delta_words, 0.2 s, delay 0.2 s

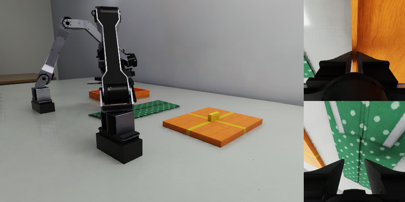R -89 208 874, 57 82 -2, -59 43 68, 44. L -142 230 1101, 18 97 16, -68 0 73, 8. Camera 260, 0 23 97, 100 0 0

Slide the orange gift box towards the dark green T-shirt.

R left 16 up 42 near 11 tipaway 1 ccw 10 tipleft 3 close 12 L right 19 up 5 near 78 ccw 1 close 8
